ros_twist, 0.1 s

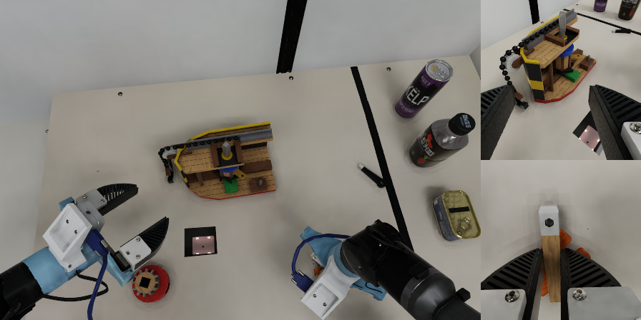R 160 -218 20, 0 0 -100, 73 68 0, 15. L 281 104 155, 57 -71 -41, -78 -62 0, 71. Camera 121 -39 710, 38 -4 -92, -11 -99 0

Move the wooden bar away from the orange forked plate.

right_twist: {linear: {x: -0.003, y: -0.001, z: 0.028}, angular: {x: 0.00, y: 0.00, z: 0.00}}
right_gripper: {position: 0.000}
left_twist: {linear: {x: 0.000, y: 0.000, z: 0.000}, angular: {x: 0.00, y: 0.00, z: 0.00}}
left_gripper: {position: 0.072}
